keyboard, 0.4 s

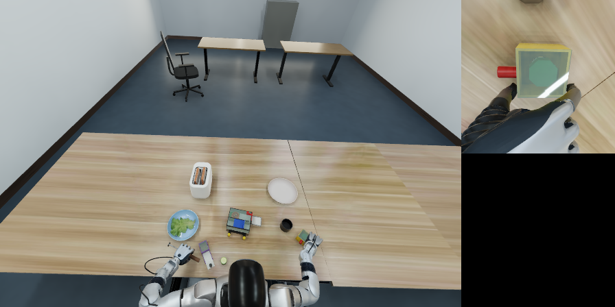R 502 1101 315, 5 100 4, 69 -7 72, 62, tips 13 62 138, 14 141 134, -5 80 89, -20 82 88, -33 86 82. L -183 1086 228, 26 97 -3, 37 -7 93, 17, tips -3 83 130, -4 114 130, 7 81 87, 20 83 85, 34 87 79. Camera 1147, 2 74 68, 100 -3 0

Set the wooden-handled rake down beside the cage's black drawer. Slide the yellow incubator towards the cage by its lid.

R> a1 s1 x17 L> a1 x17
